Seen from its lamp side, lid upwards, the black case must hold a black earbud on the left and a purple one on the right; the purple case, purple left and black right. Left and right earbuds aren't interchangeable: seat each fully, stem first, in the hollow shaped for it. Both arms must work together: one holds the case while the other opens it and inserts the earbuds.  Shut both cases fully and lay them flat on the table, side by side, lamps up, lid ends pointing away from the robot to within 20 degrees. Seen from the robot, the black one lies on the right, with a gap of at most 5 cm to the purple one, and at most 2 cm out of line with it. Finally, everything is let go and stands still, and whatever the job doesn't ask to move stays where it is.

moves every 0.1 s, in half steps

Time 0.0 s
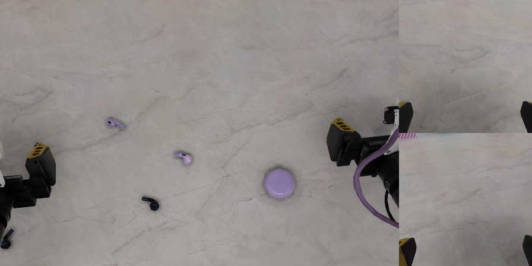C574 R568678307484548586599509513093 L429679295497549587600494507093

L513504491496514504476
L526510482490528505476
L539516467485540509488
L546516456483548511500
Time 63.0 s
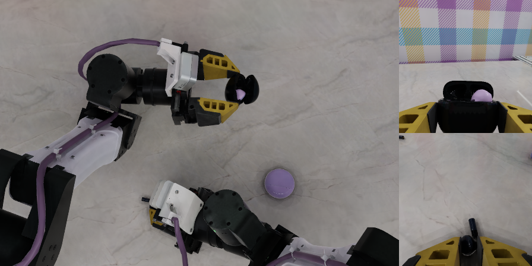C574 R483694275419548534538498593015 L516664313599492491490498400049

R514506481483498491490
R529502468469496485490
R542496453455492480490
R560478457455490484490
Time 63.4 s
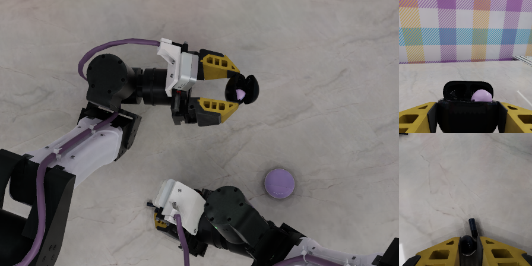C574 R486691273421555528537506593015 L516664313599492491490498400049

R571466464459492489490
R579464466461492491490
R557482463469492491490
R557484461469490491490
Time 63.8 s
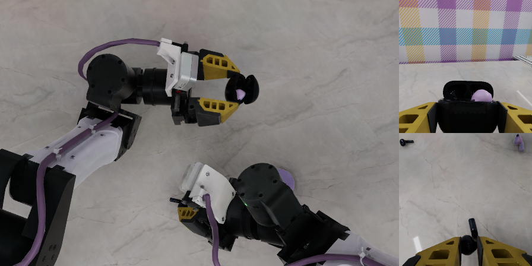C574 R496683273422558523539516591015 L516664313599492491490498400049

R565482461469488491490
R577468464468488493490
R561472471476488496490
R555472470478488496490
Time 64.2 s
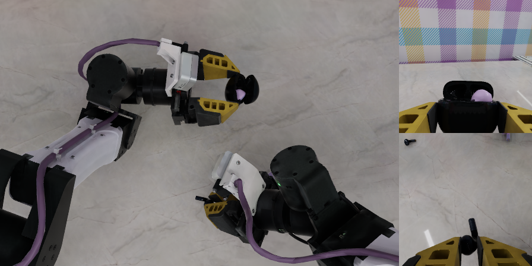C574 R506678273423561518540525588015 L516664313599492491490498400049

R556468477480488498490
R563450487482490501490
R545450496488490503490
R536444503490490505490
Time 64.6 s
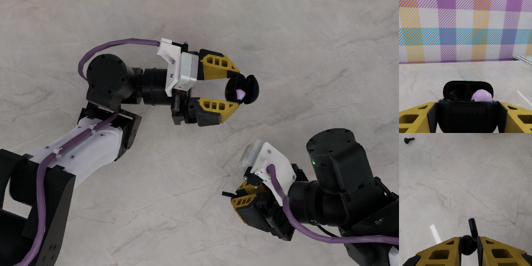C574 R516673274424563516542530586015 L516664313599492491490498400049

R538448507488490505490
R549440516488492505490
R537448509492492505490
R533452509490492505490
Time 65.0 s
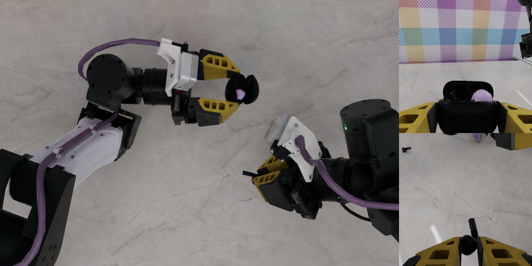C574 R524667281424563516545532584015 L516664313599492491490498400049

R537456511486492505490
R544448528485494507490
R533462519488494505490
R529476514482492505490
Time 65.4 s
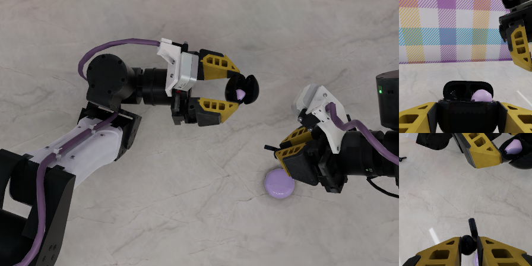C574 R531660289424563519547532582015 L516664313599492491490498400049

R529480516478492504490
R537472537477494506490
R530476523481494506490
R511484493449520514490
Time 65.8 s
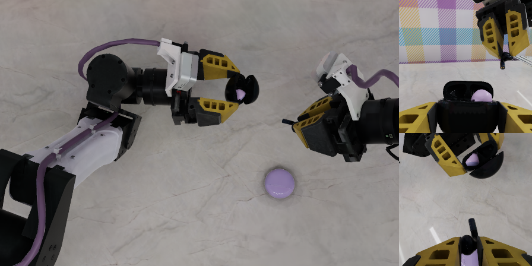C574 R538658298425564518550536579015 L516664313599492491490498400049

R494490471412548521490
R486492471396564524490 L527514492500498500490
R488490477392570523490 L551528484500496498490
R488490481396570524490 L570542480498492498490
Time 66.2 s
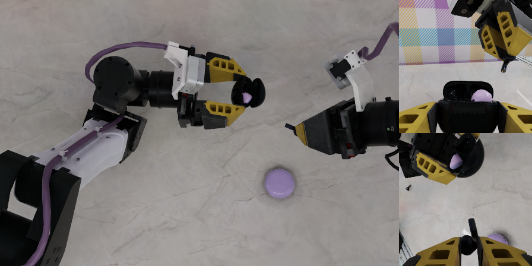C574 R538658296426565516565564542015 L521665310599492489489498401049

R487488483398568524490 L578554476496492498490
R487488483398568522490 L574558480496490498490
R487490483400568522490 L565554485498490498490
R489490483388578523490 L540532499500488498490
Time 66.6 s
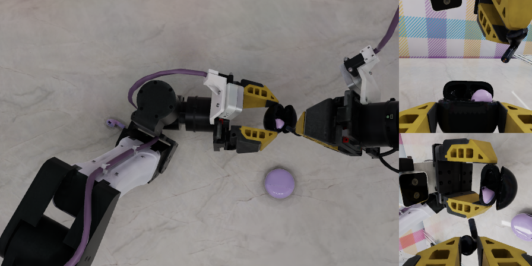C574 R537657296426565515564576487015 L533674303599493489488494401049

R489490485375588526490 L519508514504488496490
R489490483365596527490 L502492522506490497490
R489490483361600527490 L496490524506490497490
R489490485359602529490 L496492520506492497490
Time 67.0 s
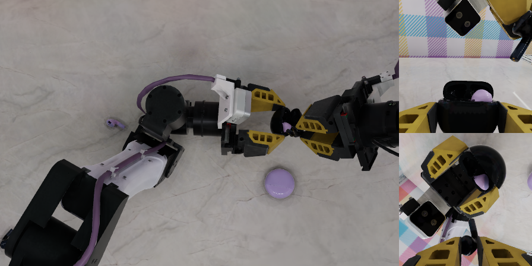C574 R536656297426565514535556425015 L535675303599492490490494401049

R489490485357604528490 L494494520504492496490
R510488501378576518490 L497494516504494498490
R531486519397546512490 L497498510
R537490539415526507490 L498502506
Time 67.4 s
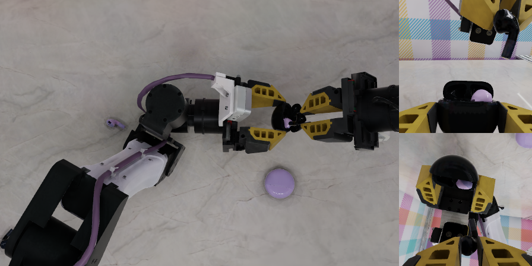C574 R539655305426566510499514401015 L535674304599491492492496400049

R535498535423518506490 L498504504
R514500495437510507490 L498504502
R497500488453504506490 L498504502
R491500489467502507490
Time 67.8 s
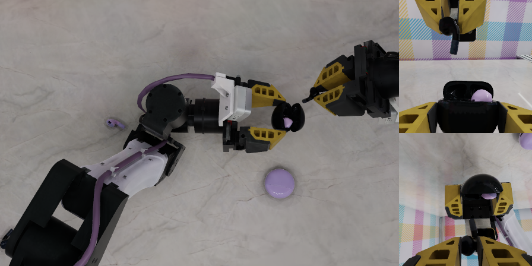C574 R544656313426568503492496400015 L535674305599491492492497400049

R487500507477502508490
R488502499479502508490
R483508487477500508490
R478510478477498508490
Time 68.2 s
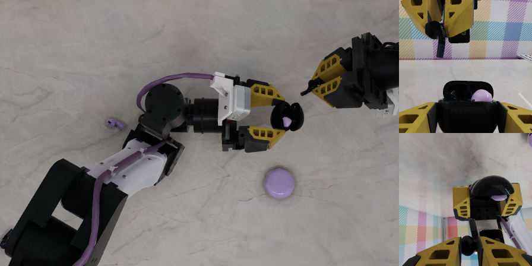C574 R544658316426568503491494401015 L535674305599491493492496400049

R476512478479498508490
R472514478479498508490
R472514478479498508490
R474520476479498506490
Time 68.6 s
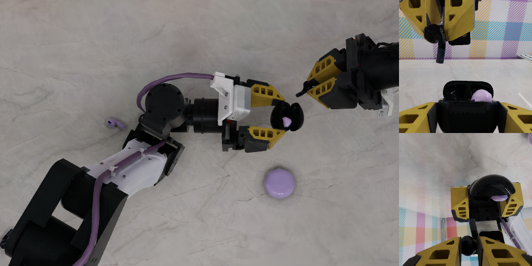C574 R542659316426568501492493401015 L535674305599492493492496400049

R476524474479498506490
R478524474479498506490
R482520474479498506490
R484516477481500506490
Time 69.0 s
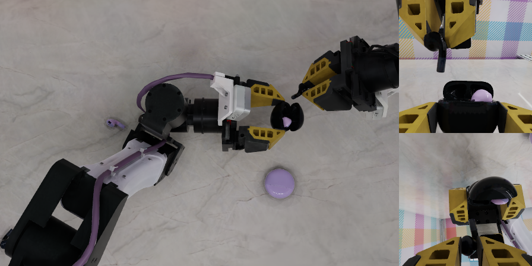C574 R540660315426568501492492401015 L535674305599492493492496400049

R486514477479500506490
R486514475479498506490
R486510477481498506490
R486510477481498506490
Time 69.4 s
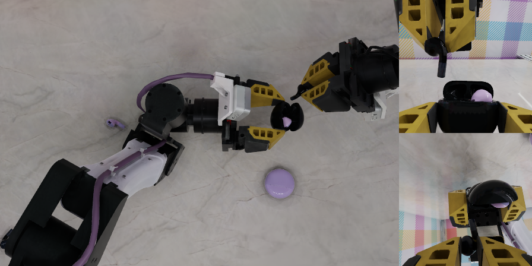C574 R540661315426567500492491401015 L535674305599492493492496400049

R488508477483498507490
R492502479486500505490
R495498482488500503490
R497498486492500501490
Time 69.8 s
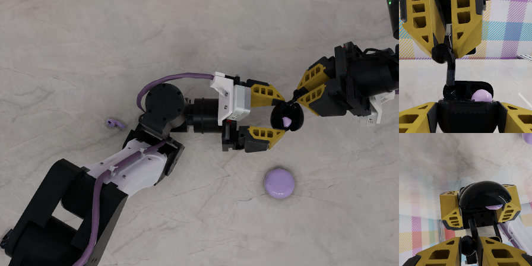C574 R539662313425566496493486401015 L535674305599492493492496400049

R499500490494500502490
R500500496
hold
hold
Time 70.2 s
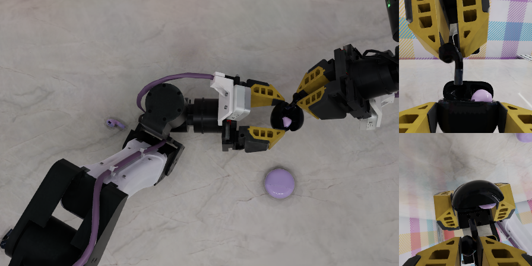C574 R538662312424565495493483402015 L535674305599492493492496400049

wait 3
R504508502
R504514504
R506520504502498500490
R506520504
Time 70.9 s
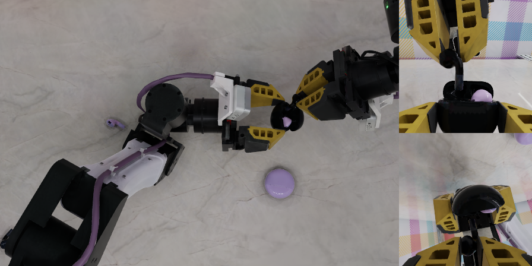C574 R538663312424565493493482402015 L535674305599492493492496400049

R504520502
R502518502506498500490
R498516506508498501490
R495512510510498501490
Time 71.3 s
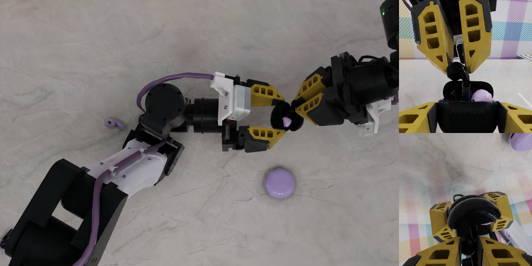C574 R539666311424565492493479402015 L535674305599492493492496400049

R495508512510498501490
R495506512510498501490
R495506512510498501490
R495506510510498499490
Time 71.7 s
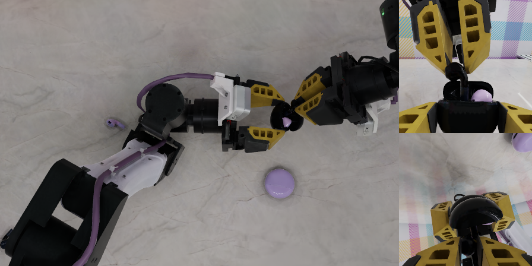C574 R539666311424565492493480402015 L535675305599492493492496400049

R497506510508498499490
R497504510508498499490
R497504508508498499490 L500496498
R498504506506498500490 L500496498
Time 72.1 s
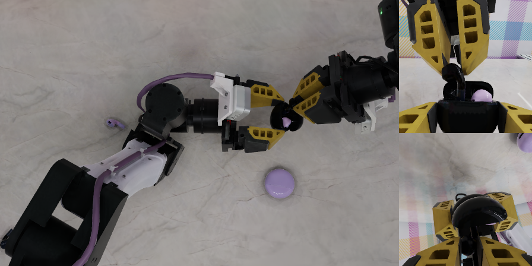C574 R538667312424565493494482402015 L535675305599492493492495400049

R502502504 L500496500
R504500502 L498496500
R504498502 L500496500
L500496500
L500496500
L500496500
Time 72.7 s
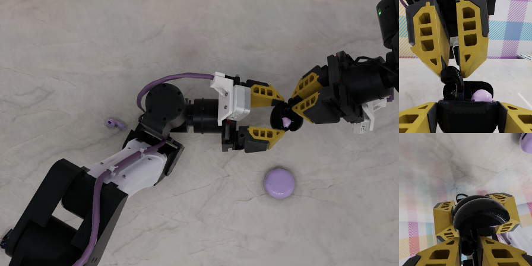C574 R538667312424565494494483402015 L535675305599492493492495400049

R502500502
R502502502502500500490 L500496500
R498498502 L500496500
R494494500504498504490
R492494497502498506490
R490492495501498510490
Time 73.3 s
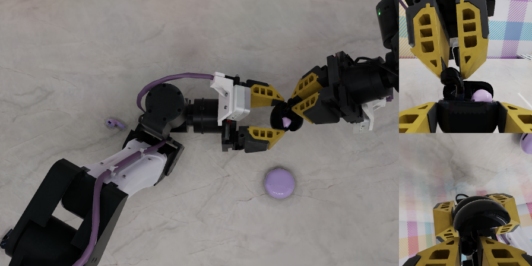C574 R537667312424564493495484401015 L535675305599492493492496400049

R491492493501498512490
R489494491501496514490
R491496489501498514490
R491496489499498514490
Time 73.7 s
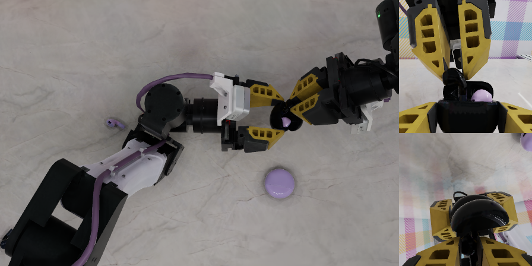C574 R537667311422562493497484401015 L535675305599492492492496400049

R493498491499500512490
R492496495499500508490
R492498495499500508490
R492500497500500506490
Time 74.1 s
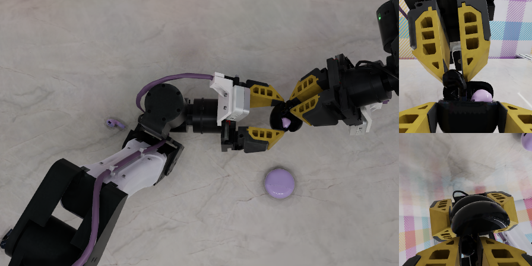C574 R537667311421560493497485401015 L535675305599492492492496400049

R492502497500500506490
R492506497498500506490
R494506500
R496506502500502506490
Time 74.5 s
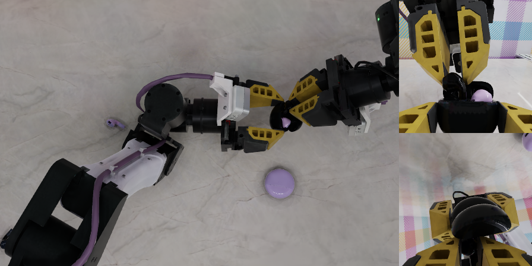C574 R537668311420560493497484401015 L535675305599492492492496400049

R498504502
R500504502
hold
hold
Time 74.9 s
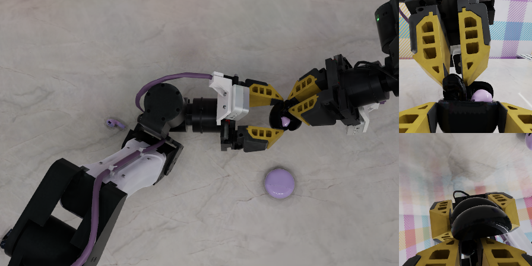C574 R536668312420559493497485401015 L535675305599492493492496400049

R498504498
R498504498
hold
hold
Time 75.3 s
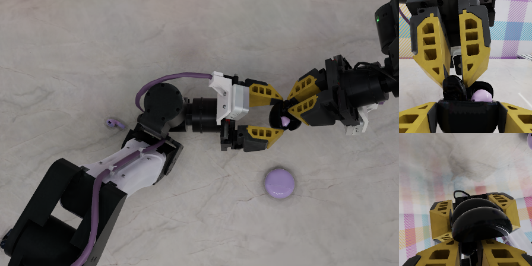C574 R536668312419558494497485401015 L535675305599492493493496400049

hold
hold
hold
R500500498498500498514
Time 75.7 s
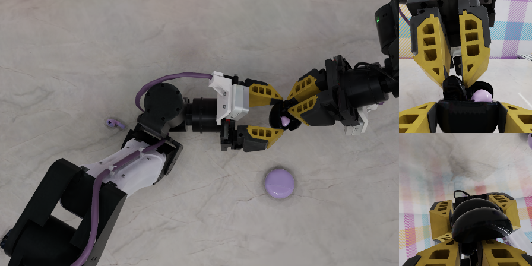C574 R536668312419558494497485401016 L535675305599492493493496400049

R500500498498502498510
R500500498498502498507
hold
R502496502
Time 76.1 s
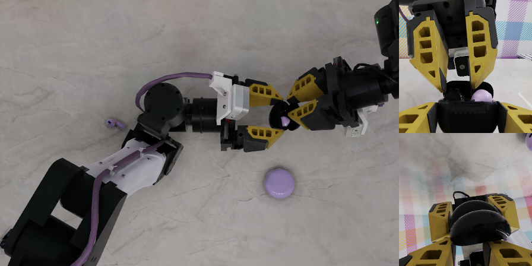C574 R536669311419558494497484401025 L535675305599492493493496400049

R502496502
R502496502
R504494500
R504492500
R508488501
R510482499
R514476499
R518468499
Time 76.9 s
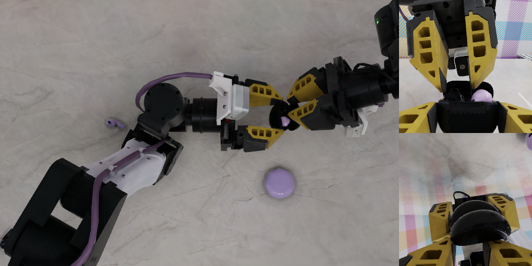C574 R537669311419558494496483401025 L535675305599492493492496400049

R524460496502498500500
R524454496
R532446477512492503500
R538438457522488504500
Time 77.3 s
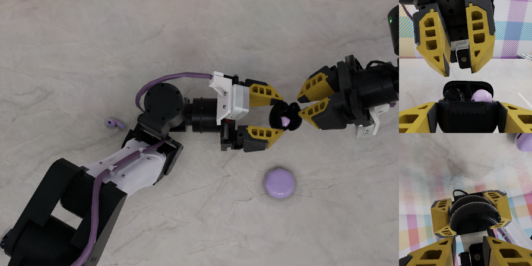C574 R541666311419558493496483402025 L535675305599492493492496400049

R549432442532492507500 L500474500504500502490
R556430434535498509500 L500450500505500506490
R545464464527504508491 L500452500505500506490
R530498500521506510491 L498456498506500504490
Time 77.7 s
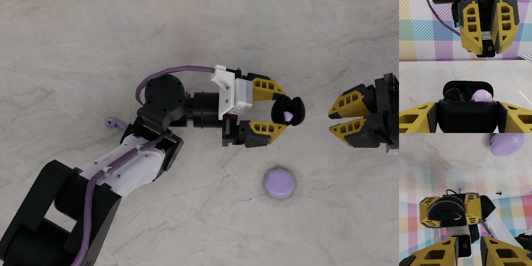C574 R550660302418557501493493401019 L535669306600493493493498400049

R513512517515502507485 L497482494
R500516530515500507488 L497508494
R491518535515498507491 L497516492496500504490
R489524537511498507500 L497512492
